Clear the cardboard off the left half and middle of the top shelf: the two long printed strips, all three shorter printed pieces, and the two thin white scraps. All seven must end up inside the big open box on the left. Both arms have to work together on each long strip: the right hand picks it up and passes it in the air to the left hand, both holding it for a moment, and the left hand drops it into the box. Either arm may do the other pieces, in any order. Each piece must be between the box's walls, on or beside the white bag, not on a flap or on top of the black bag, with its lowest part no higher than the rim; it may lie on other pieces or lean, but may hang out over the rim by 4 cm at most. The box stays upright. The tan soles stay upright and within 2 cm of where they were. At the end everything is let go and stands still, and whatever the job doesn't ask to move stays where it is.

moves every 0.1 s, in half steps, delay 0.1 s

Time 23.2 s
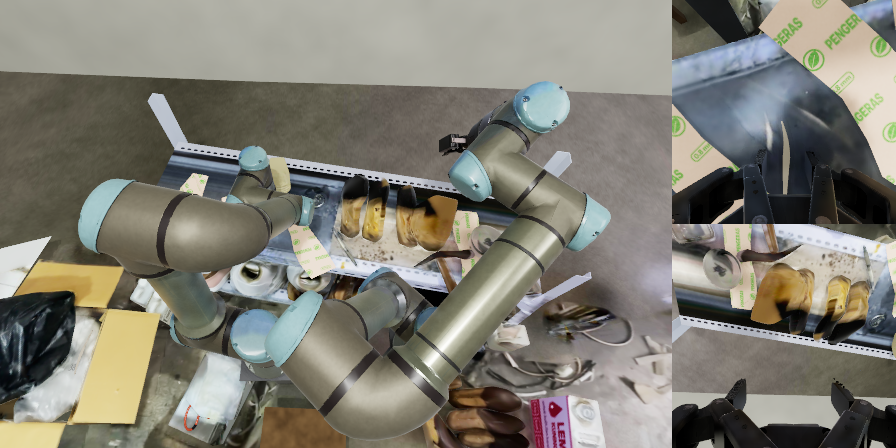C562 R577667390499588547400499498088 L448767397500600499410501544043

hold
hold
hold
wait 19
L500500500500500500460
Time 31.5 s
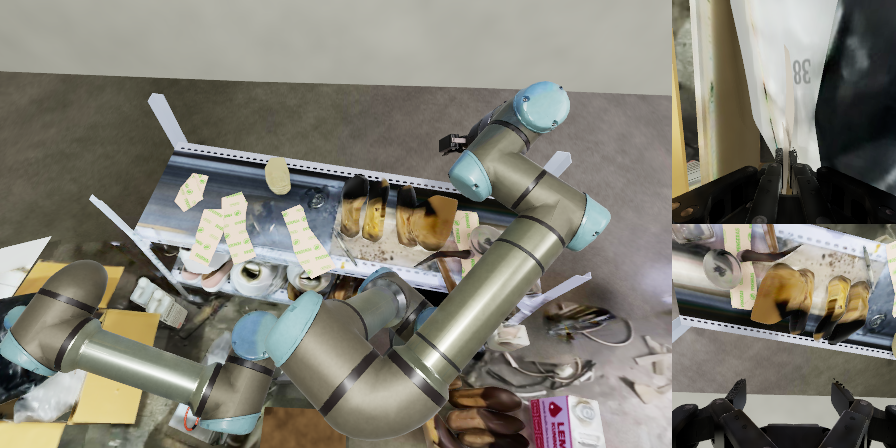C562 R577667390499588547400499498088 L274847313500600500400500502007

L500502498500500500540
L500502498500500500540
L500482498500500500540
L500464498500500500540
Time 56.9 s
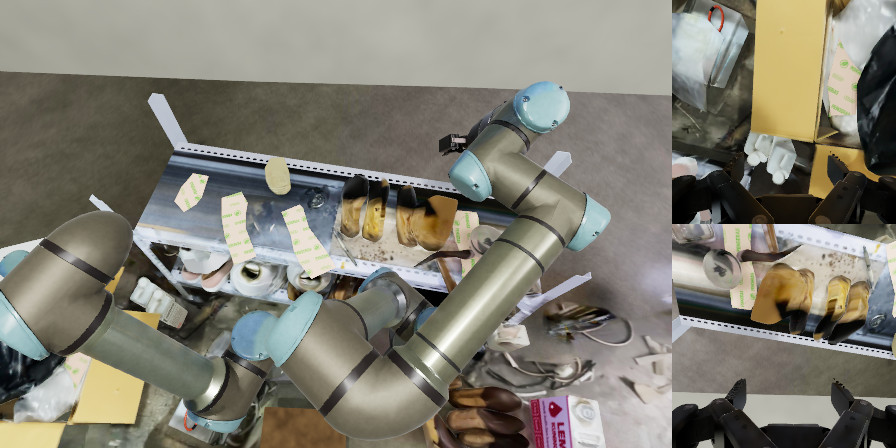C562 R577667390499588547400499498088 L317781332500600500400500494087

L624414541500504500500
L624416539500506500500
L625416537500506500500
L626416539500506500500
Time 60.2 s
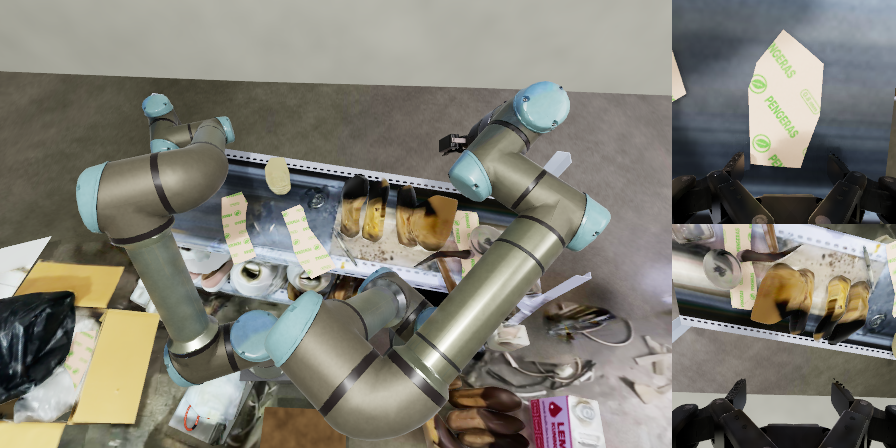C562 R577667390499588547400499498088 L377765440500600500401500512087

L500530500
L500512500
L500508500
hold
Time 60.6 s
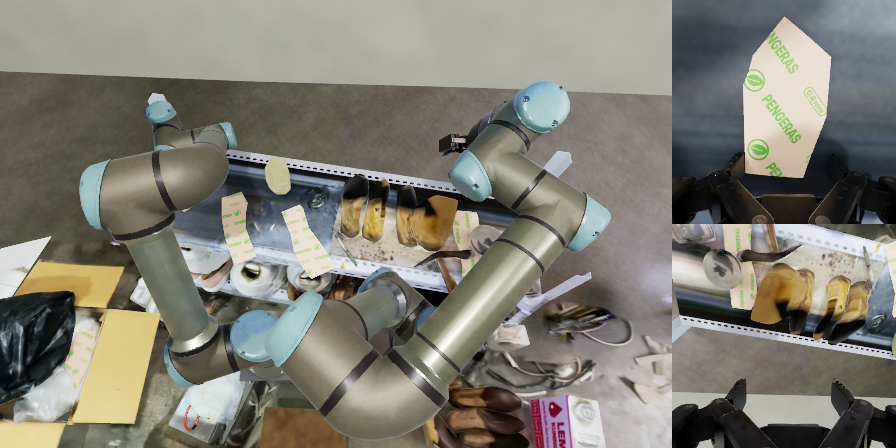C562 R577667390499588547400499498088 L377769440500600499401500512087

hold
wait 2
L500500500500500500483
L500500500500500500483
L500500500500500500484
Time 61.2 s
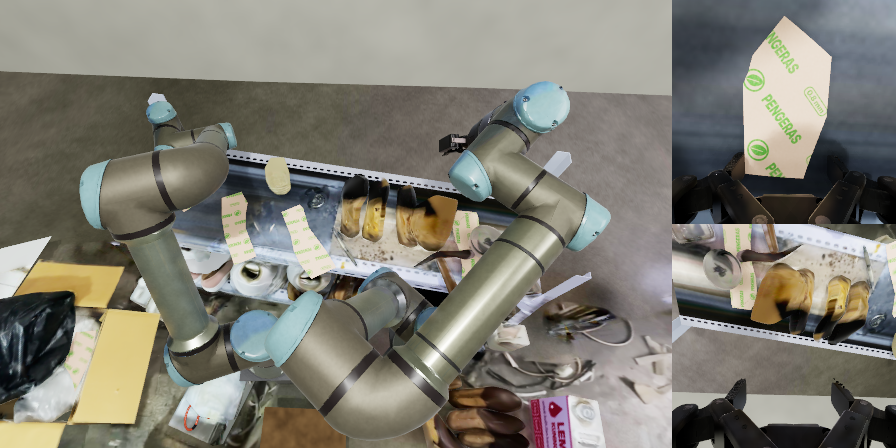C562 R577667390499588547400499498088 L377769440500600499401500512080

L500500500500500498490
L500500500500500498490
L500500500500500500490
hold
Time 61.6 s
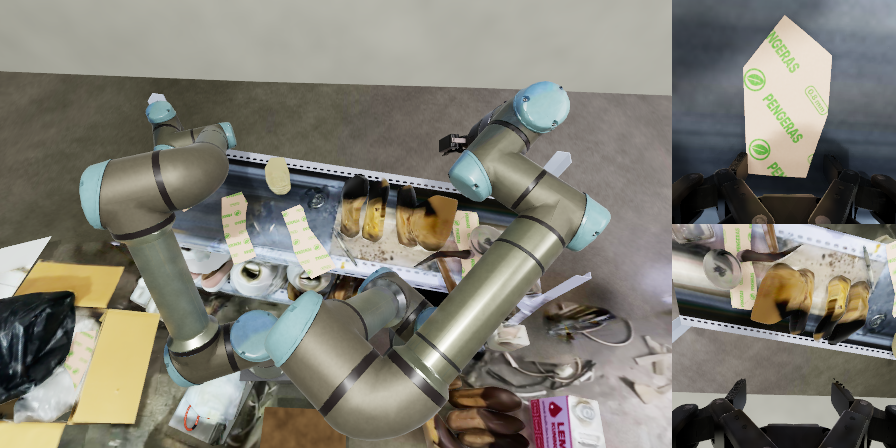C562 R577667390499588547400499498088 L378769440500600499401500512080

hold
hold
hold
L500482498
L500464498
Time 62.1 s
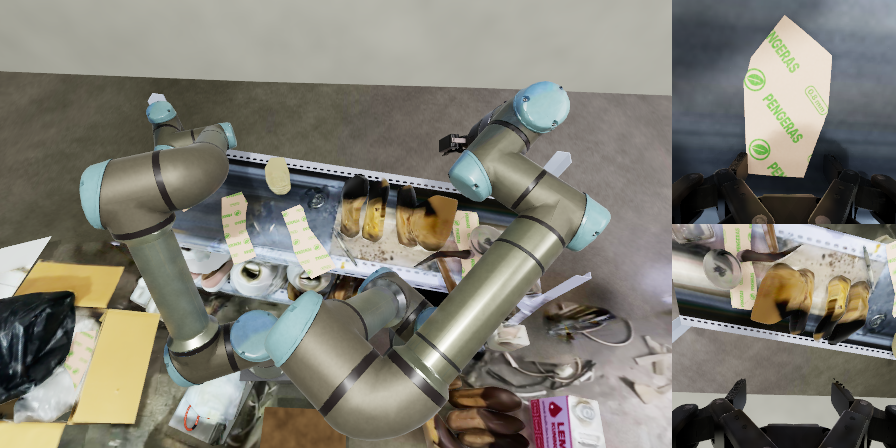C562 R577667390499588547400499498088 L377769440500600499401500512080

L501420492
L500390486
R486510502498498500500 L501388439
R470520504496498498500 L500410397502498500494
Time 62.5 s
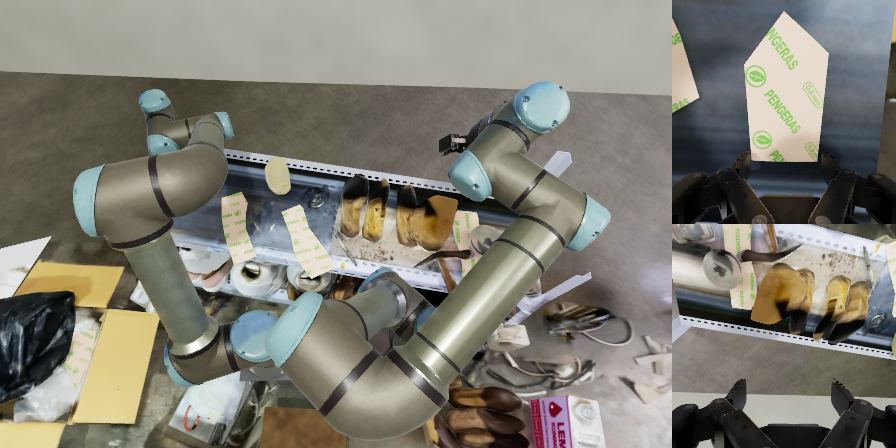C562 R576667390499588547400499498088 L378752437500600499401500512070

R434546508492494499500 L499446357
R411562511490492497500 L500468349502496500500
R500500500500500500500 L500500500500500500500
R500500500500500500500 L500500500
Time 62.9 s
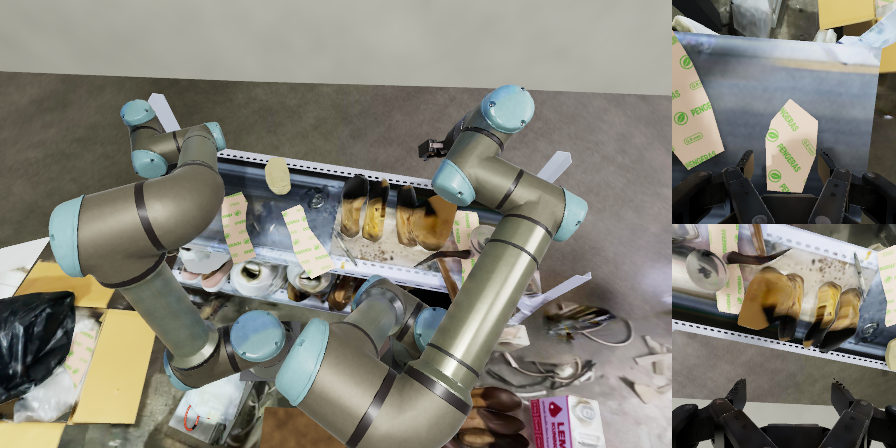C562 R565675391498590543400500494088 L378745414500600500401500510070

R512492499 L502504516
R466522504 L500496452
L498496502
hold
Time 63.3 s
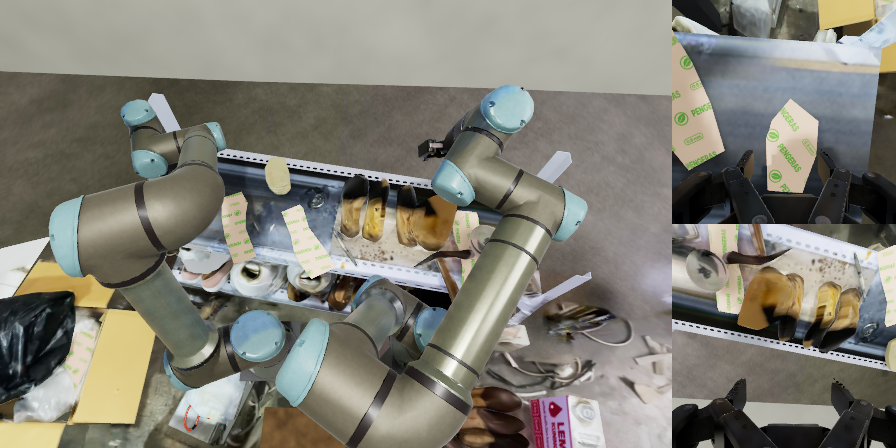C562 R566674391498590543400500495088 L378746416500600499401500511070

hold
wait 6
L498500516500498500517
L498500532500498500517
L495506573500498500516
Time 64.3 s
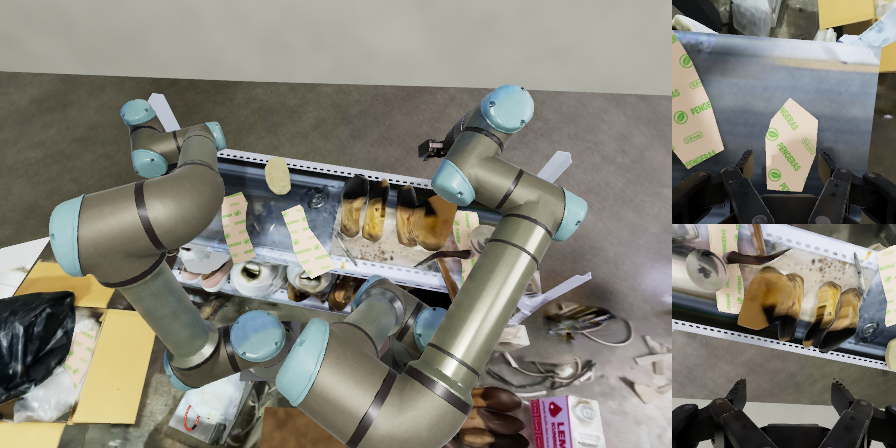C562 R567674391498590543400500495088 L378746419500600500401500510084

L496510603
L497542595
L500568564
L499570526
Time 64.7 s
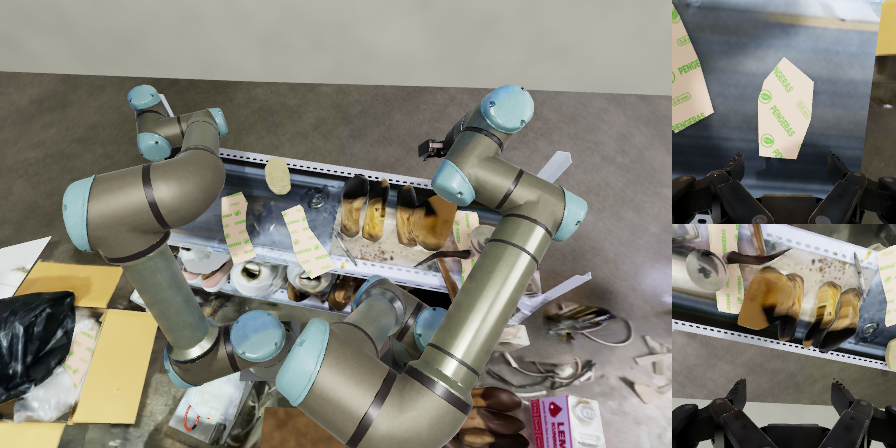C562 R567674391498590543400500495088 L377752434500600500400500510087

L500550514
L502524502
L502512500
hold
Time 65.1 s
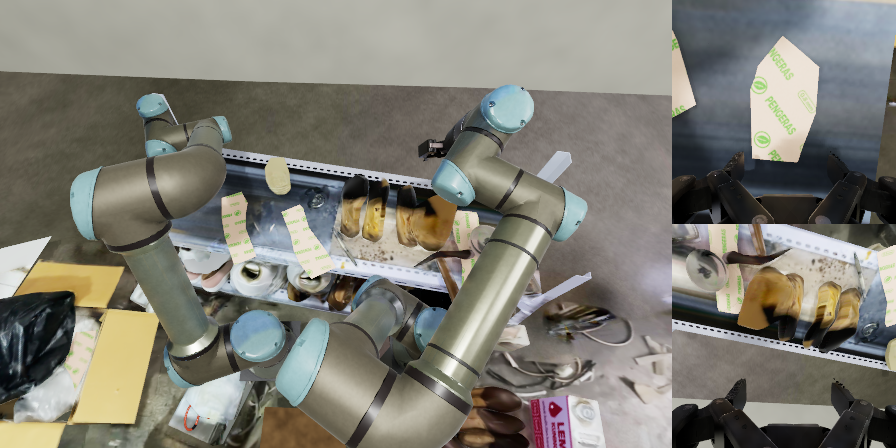C562 R567674391498590543400500495088 L377759436500600500400500510087

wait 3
L502512502
L502526502
L502544502
L502552500
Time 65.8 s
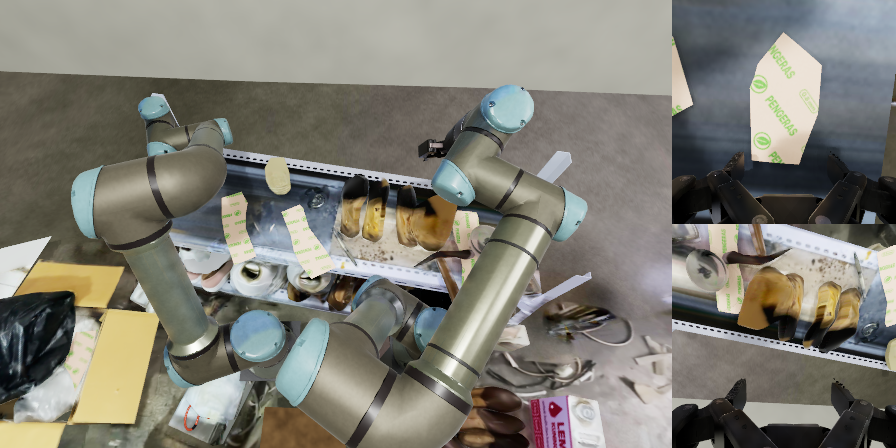C562 R567674391498590543400500495088 L377762436500600500400500510087

L502544500
L500530500
L500514500
L500506500
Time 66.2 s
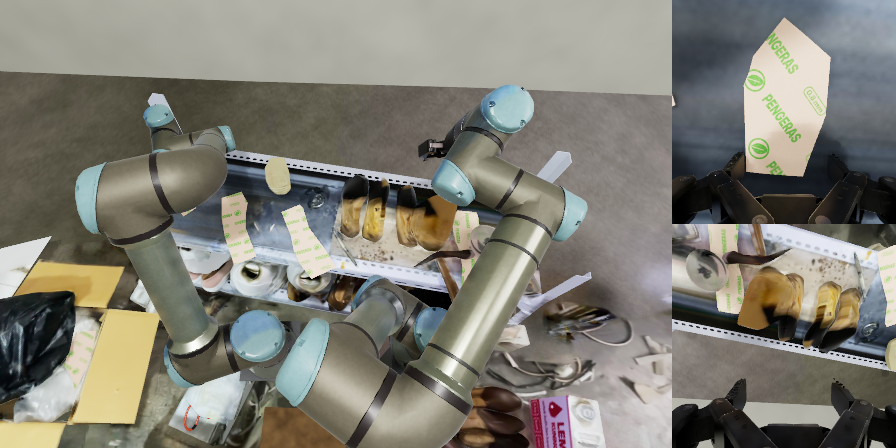C562 R567674391498590543400500495088 L377768436500600500400500510087

hold
hold
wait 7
L500500500500498500483
L500500500500498500483
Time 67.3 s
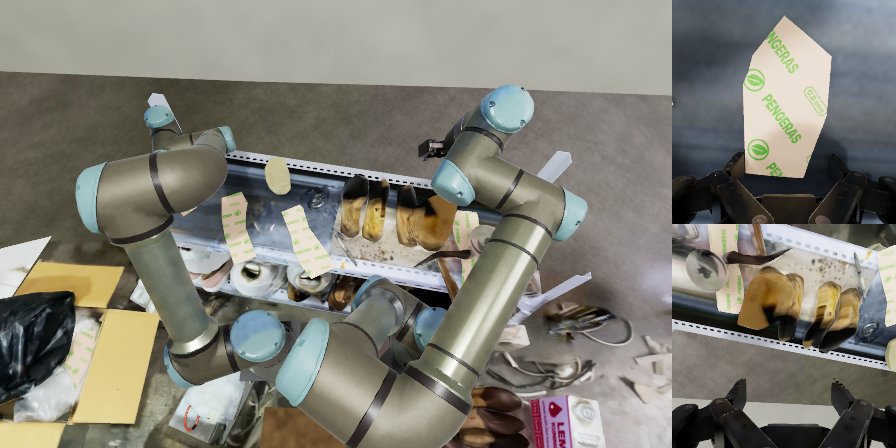C562 R567674391498590543400500495088 L377769436500600500400500510086

L500500500500498500484
L500502498500500500490
L500502498500500500490
L500502498500502500490
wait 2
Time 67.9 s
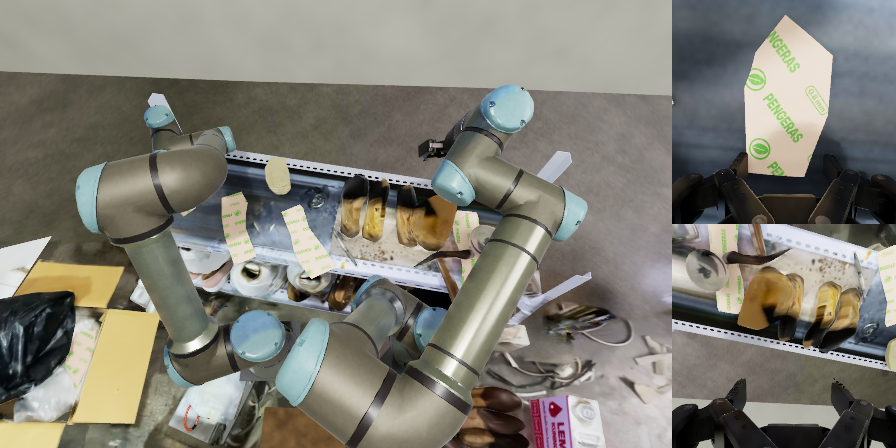C562 R567674391498590543400500495088 L377769436500600500400500510079

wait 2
L500498498
L500492498
L500484498
L500476500
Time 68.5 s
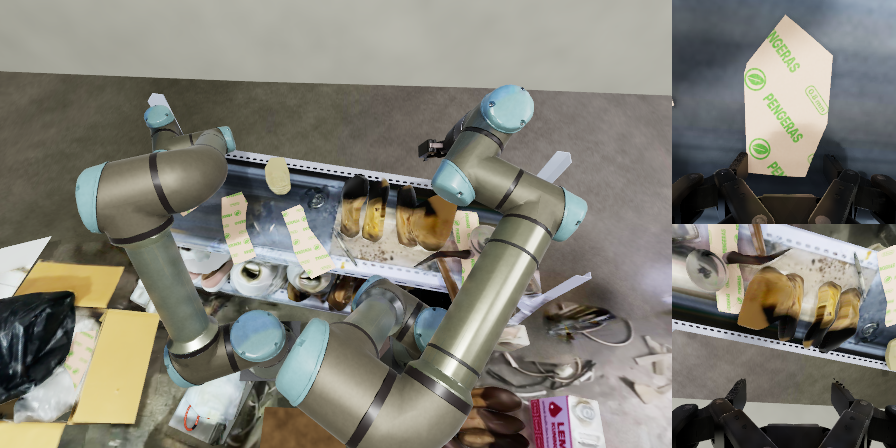C562 R567674391498590543400500495088 L377768436500600499400500510079

L500468502
L498464502
L498474502
L498486502
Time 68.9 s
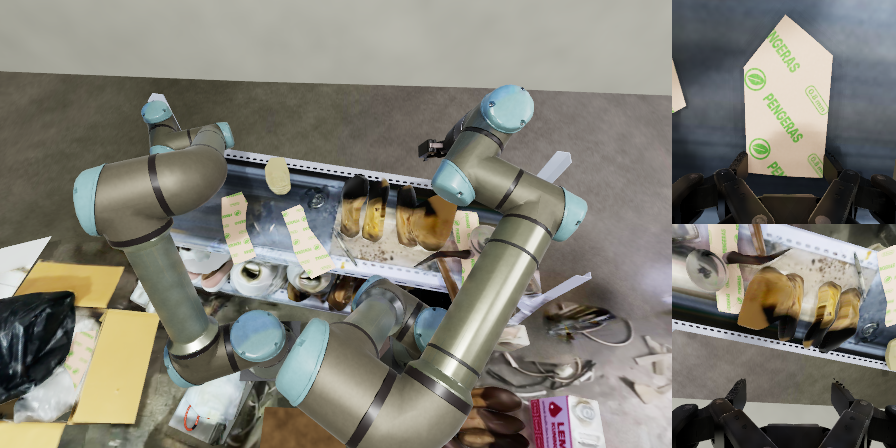C562 R567674391498590543400500495088 L377763436500600499400500510079

L500494502
L500494502
L500496500
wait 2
L500480502
L500462502
L499422494
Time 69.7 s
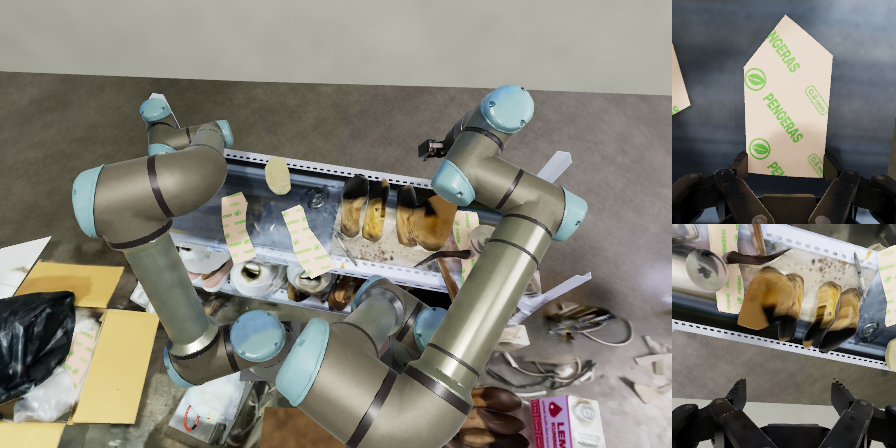C562 R567674391498590543400500495088 L377760436500600499400500510079

L500394486
R488508501498498500500 L501396439500498500490
R474518503 L500418397
R442540507494494499500 L501458357
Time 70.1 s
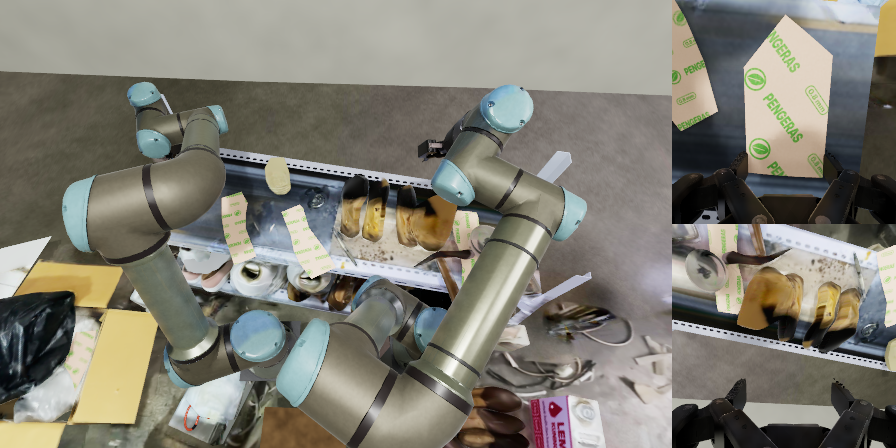C562 R565675391497591542400500494088 L378743426500600499400500509079

R421554510490492497500 L500480353500498500490
R395572513485488496500 L502496347502496500490
R385578514485488496500 L502494347
R377584513485488496500 L499496345502496500490
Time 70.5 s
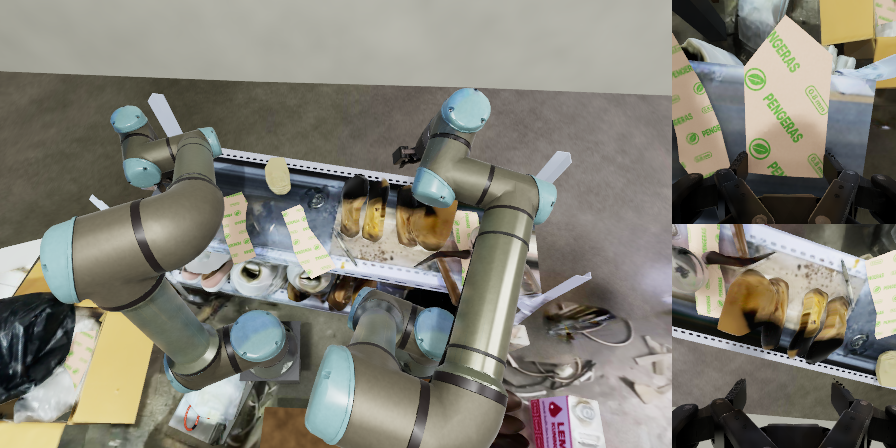C562 R548687393497594535401501488088 L378741398500600500400500507079

R377584513486488498500 L498498347
R377586513484488498500 L486506349500496500490
R379584515483488496500 L476512352
R379584515485488496500 L453528359500496500490
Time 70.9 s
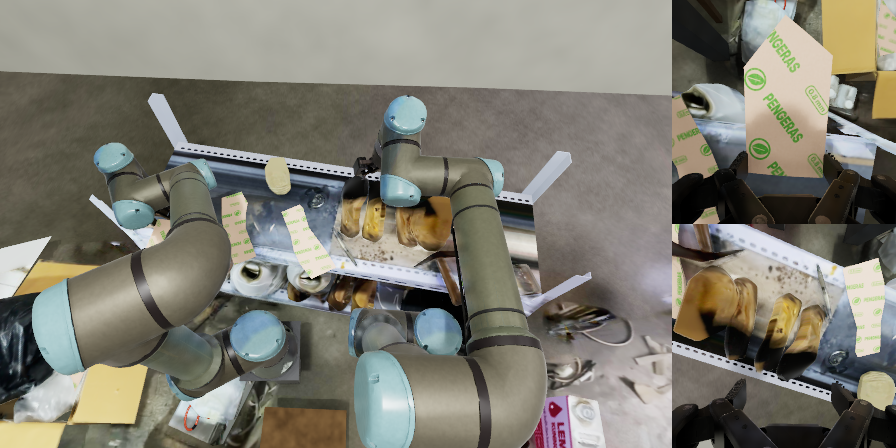C562 R525703396497597525402502481088 L376742370500600500400501505079

R377580517487488495500 L438536367
R377582515486488498500 L416554385500496500490
R377582515485488496500 L405562399
R377582515485488496500 L392574420500496500490
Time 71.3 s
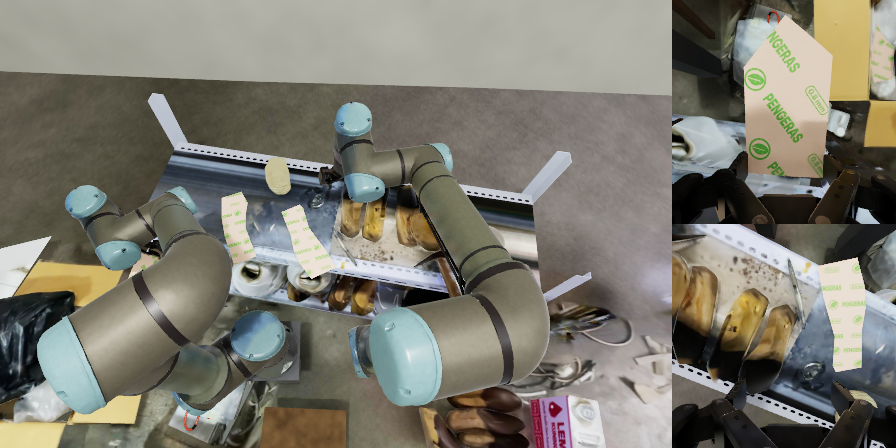C562 R503718398497599515404502473088 L362750348500600500400500503079

R377582515485488496500 L383576434
R377582517484488498500 L377580448500496500490
R377582515486488498500 L375580453
R391594513488488497500 L376582455500496500490
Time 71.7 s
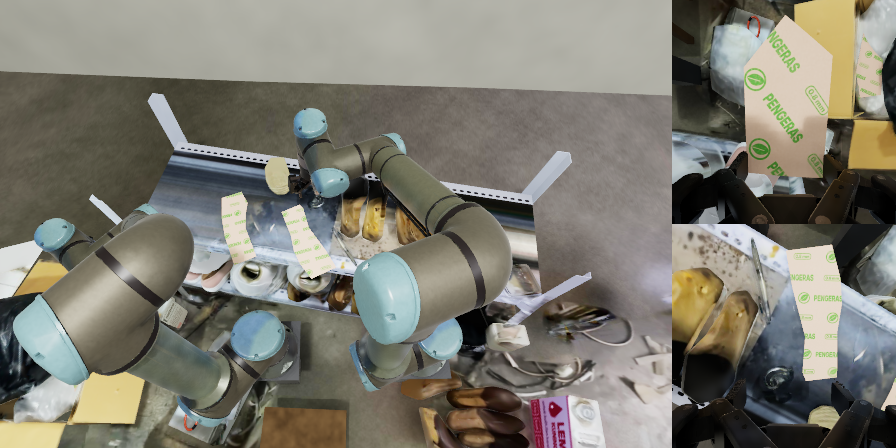C562 R480734401499600505406501466088 L341764337500600500400500501079

R406606509490490497500 L374582455
R444604507492494499500 L376582457500496500490
R466594504 L376582457
R490566501 L376582457
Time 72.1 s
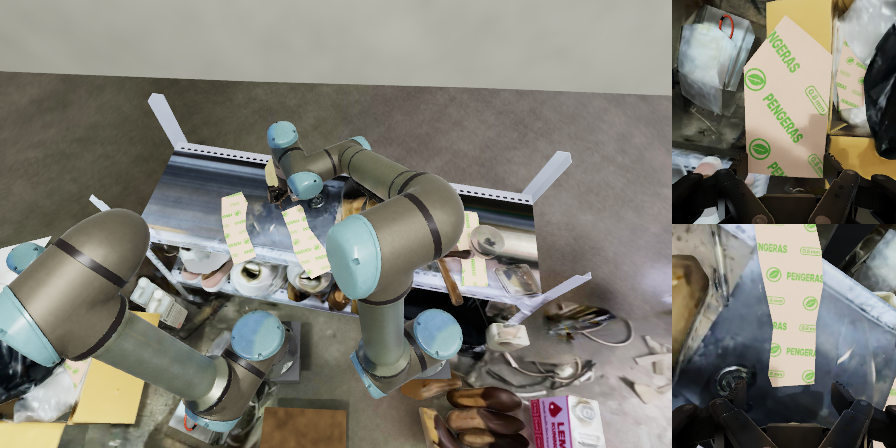C562 R468752403500600500408500461088 L317779330500600500400500500079

R494550499 L376584455500498500490
R498522498 L376584455500496500490
R498510498 L378584454
L378586454498496498490
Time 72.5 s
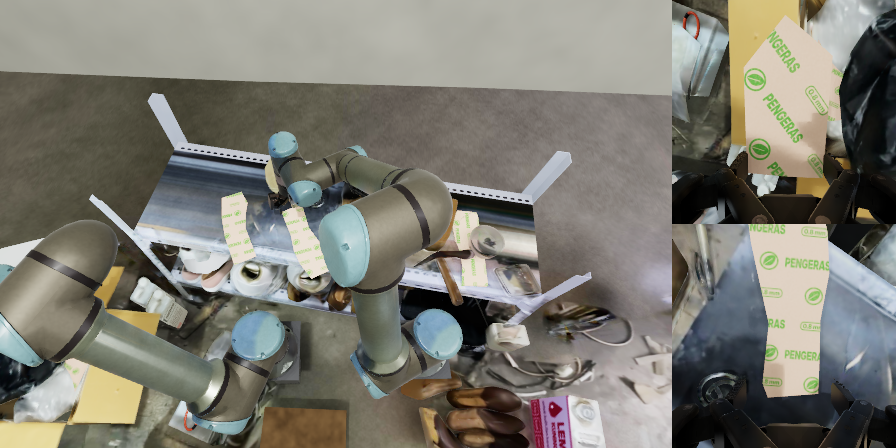C562 R468758403500600500408500461088 L294794322500600500400500498079

L382590456
L401610462
L420626467500498500490
L453644479
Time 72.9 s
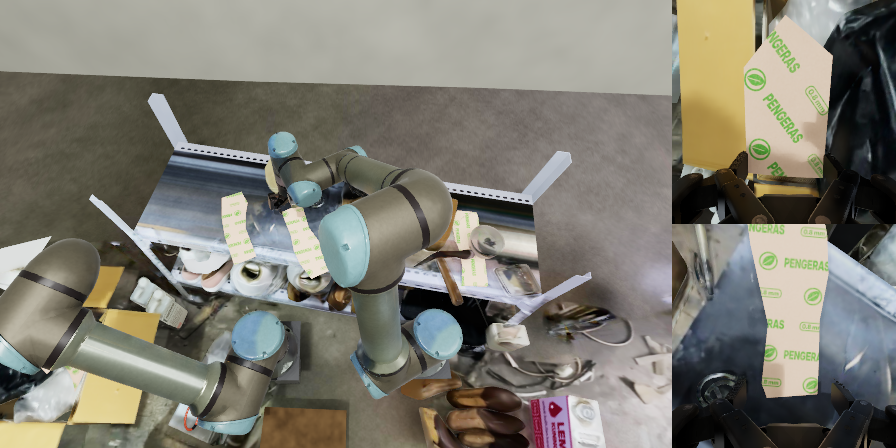C562 R468758403500600500408500461088 L275813315501600499400501497079

L473646489
L494634497
L498616496
L502582496
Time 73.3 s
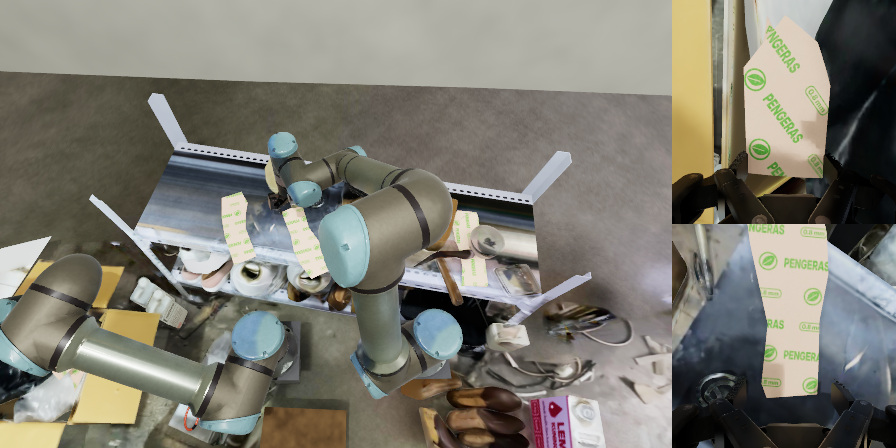C562 R467758403500600500408500461088 L272837314500600499400500496079

L500558498
L500526498
L502512498
hold
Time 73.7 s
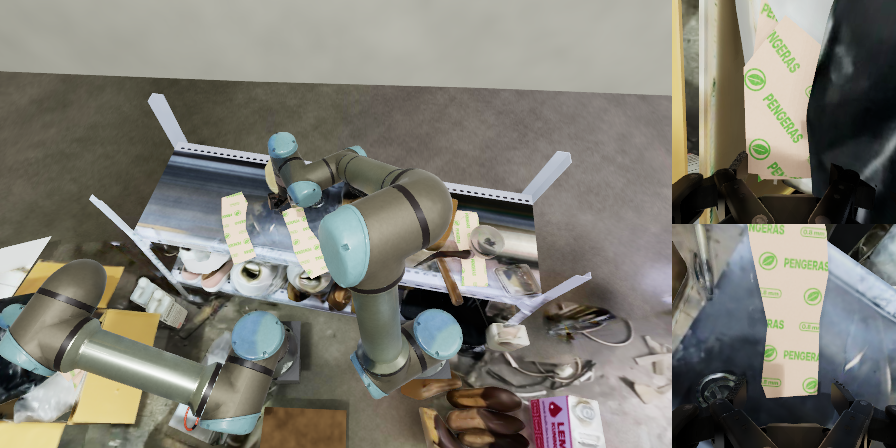C562 R467758403500600500408500461088 L272844314500600499400500496079

hold
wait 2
R500514498 L500502498500500500514
R498528498 L500502500500500500508
R498546498 L500486500500500500508
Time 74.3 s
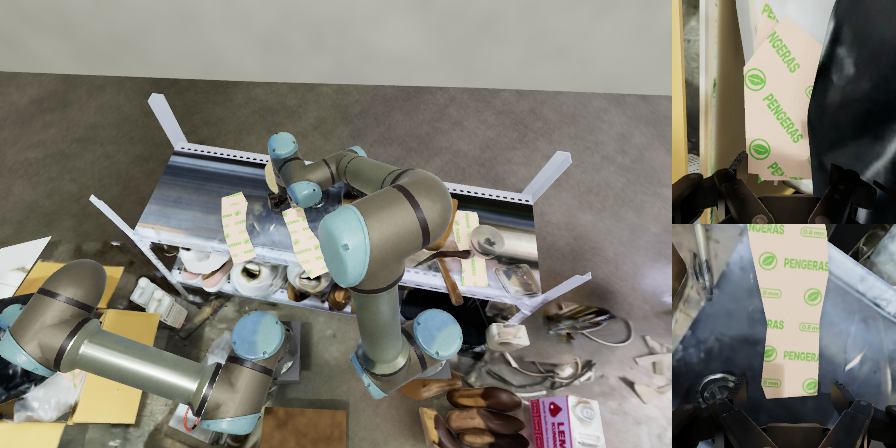C562 R467760402500600500408500461088 L272844313500600499400500496086

R498552498 L500470500
R500544498 L500426500
R498530498 L498396500
R500516500 L504362502
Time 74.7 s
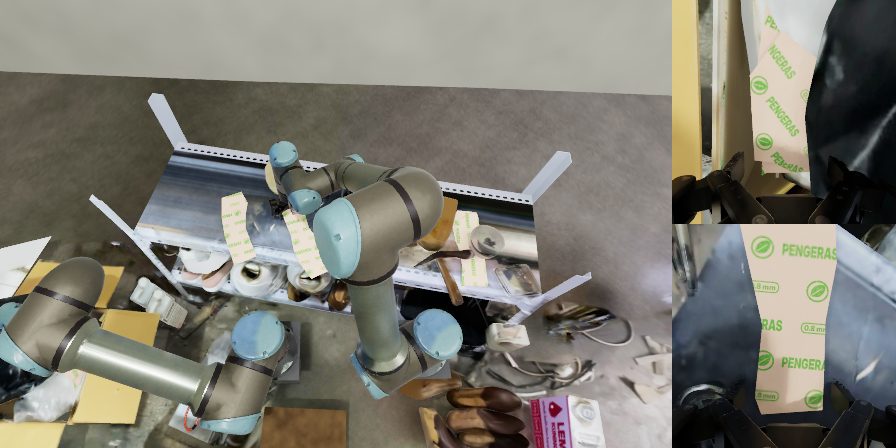C562 R467767402500600500408500461088 L272834313501600499400501496087

R500508500 L510352501
L528348501500502500500
L542356501500504500500
L553380502
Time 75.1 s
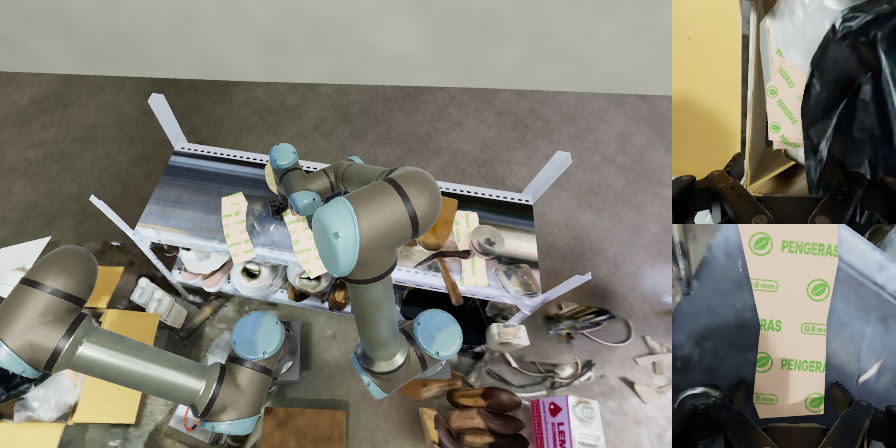C562 R467768402500600500408500461088 L276807313501600499400501497087

L548400500500504500500
L534434502
L522452501
L510478503
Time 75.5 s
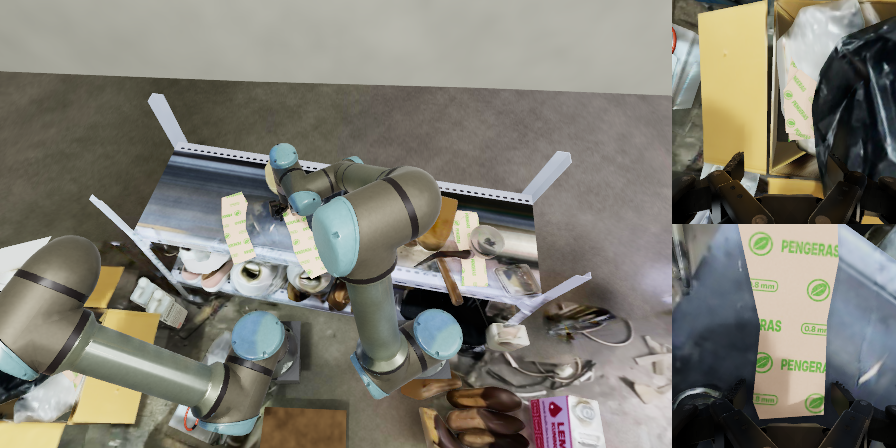C562 R467768402500600500408500461088 L283793313501600499400501499087

L506490501
hold
hold
L498496504
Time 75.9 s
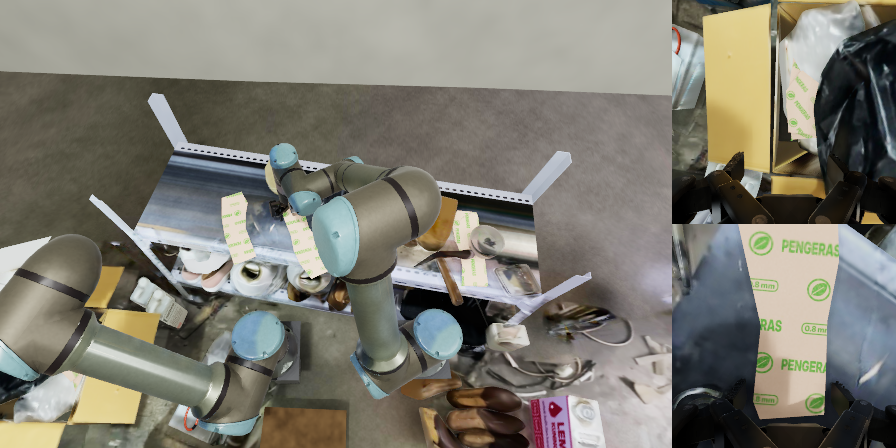C562 R467768402500600500408500461088 L284792313501600499400501499087

L498496504
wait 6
R500502500
R500504500
hold
hold
hold
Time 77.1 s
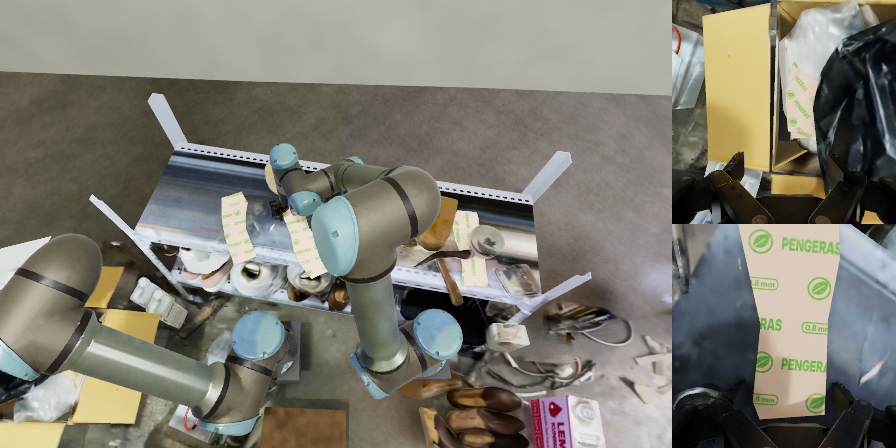C562 R467769402500600500408500461088 L284792313501600499400501499087

hold
R500502500
R500504500
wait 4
R500502500
R500504500
R500504500
hold
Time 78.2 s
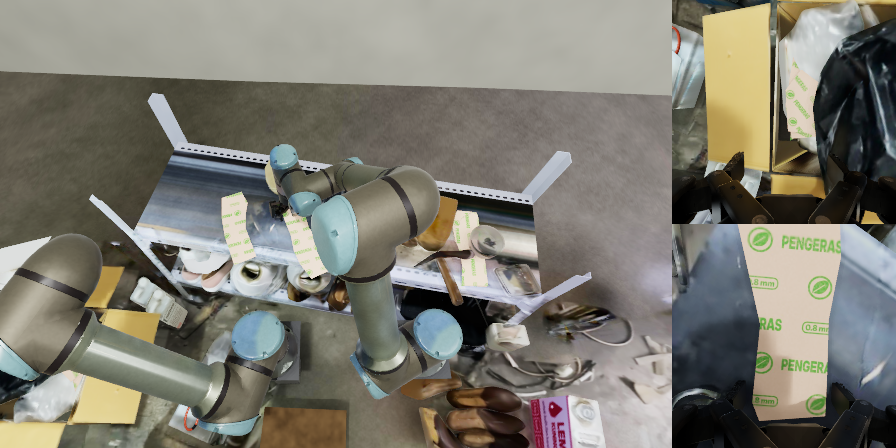C562 R467770402500600500408500461088 L284792313501600499400501499087

R502504498
R502504498
R502504498
R500500500
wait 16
R500496500
R500492500
R500492500
R498492502
R498494502
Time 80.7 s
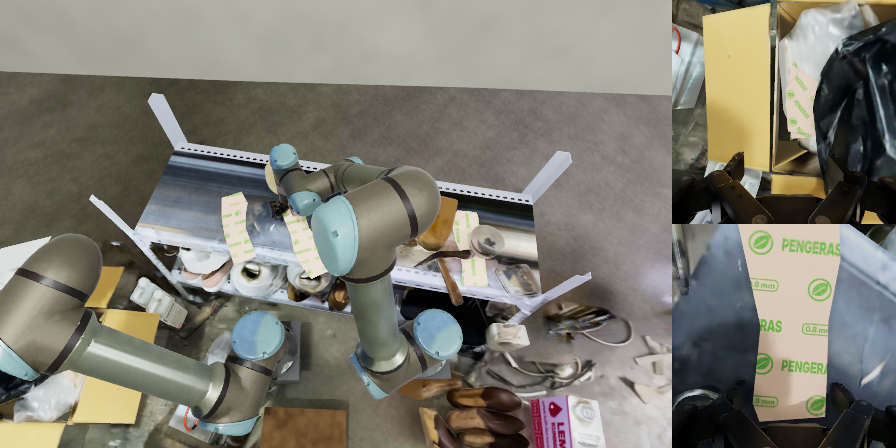C562 R467769402500600500408500461088 L284792313501600499400501499087

R498496502
hold
hold
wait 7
R500500500500498500479
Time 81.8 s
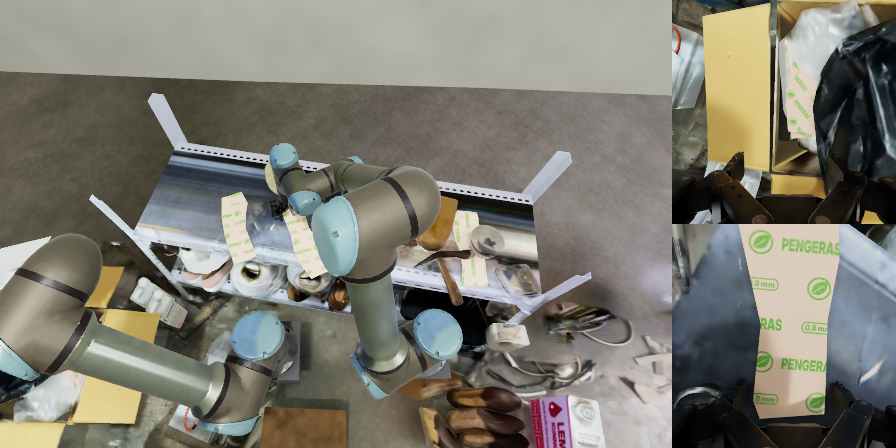C562 R467769402500600500408500461088 L284792313501600499400501499087

R500500500500498500479
R500500500500498500480
R502500498500500500491
R502500498500500500491
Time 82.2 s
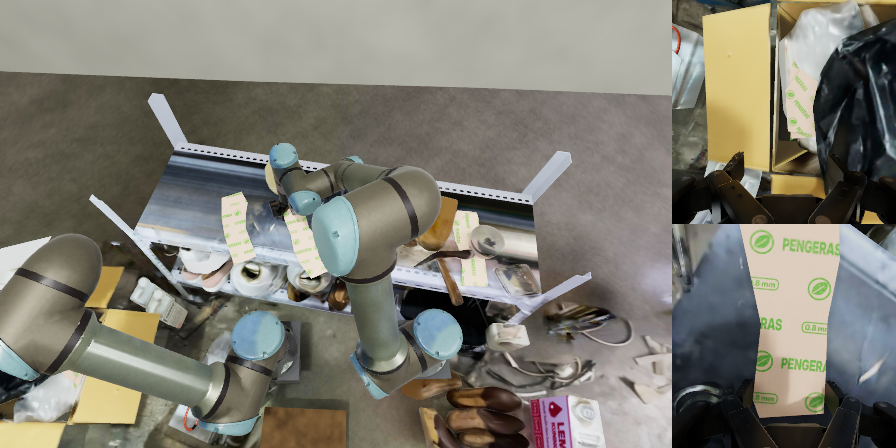C562 R467768402500600500408500461076 L284792313501600499400501499087

R500500498500500500491
R500502500
hold
R500486500 L513492507502502498462
R502472498 L528484513502502498462
R500436502498502504490 L562466529501502492464
R499410508499506508490 L583454538499500488482
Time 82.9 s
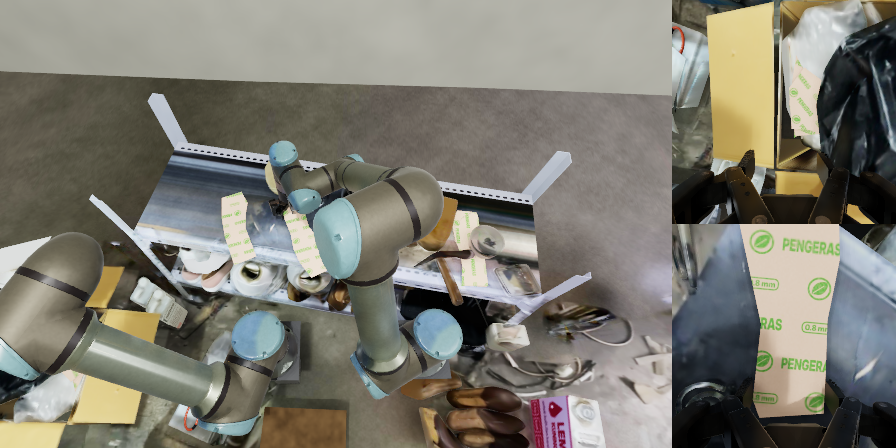C562 R467764402499600500408499461076 L289789315502600500400502500051

R496388533493518529490 L607438552498500484500
R494384549489530546490 L615432555500500484500
R492398565487538558490 L622428560500500484500
R490414568487540560490 L622428558500500484500
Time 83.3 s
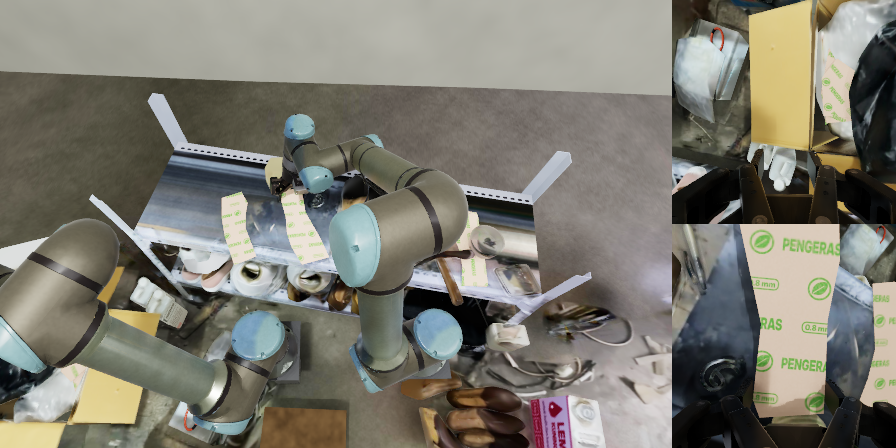C562 R466743410474597497406474476076 L309777325513599499401513500049

R490430570487538560490 L622430560500500484500
R492432567485538560490 L624430558500500482500
R493444555488532550490 L624430560500500482500
R495454545489528542490 L624428558500502482500
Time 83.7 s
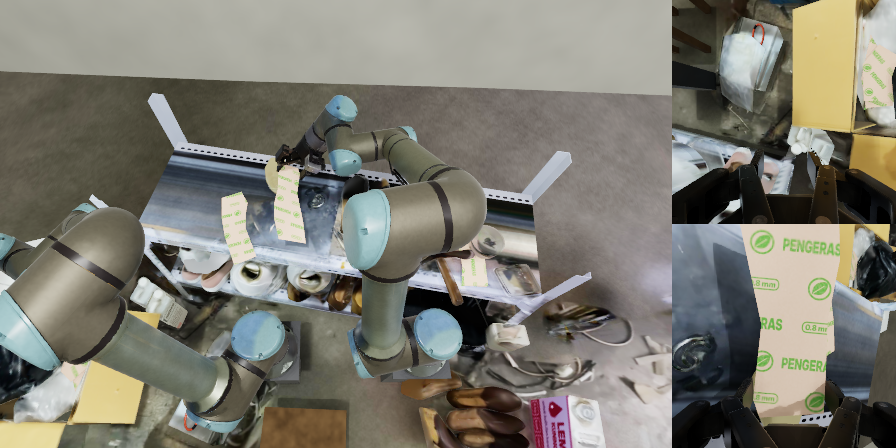C562 R464730423440580500420440501076 L332764336523597499403523500049

R495472529493518529490 L622428560500502484500
R498482520494512521490 L622428560500500484500
R499494508497506508490 L622430562500500482500
L622430562500500482500
